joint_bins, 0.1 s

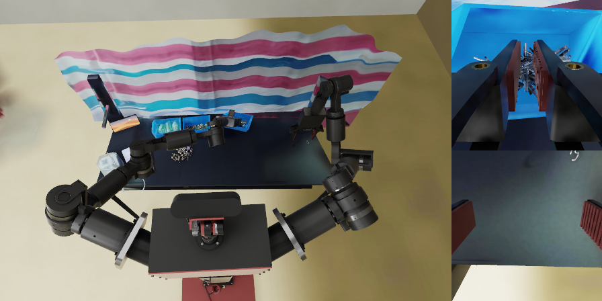R joints -69 60 125 -111 45 143 16, 439 -434 143, -1 0 -100, 1 -100 0, 86. L joints 13 104 -22 -39 -36 51 -69, 621 -141 42, 54 -34 -77, -34 -92 17, 11. Camera -195 -32 1288, 45 -3 -89, -4 -100 1

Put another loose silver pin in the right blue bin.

128 128 128 128 128 128 128 255 125 127 126 127 123 132 134 103
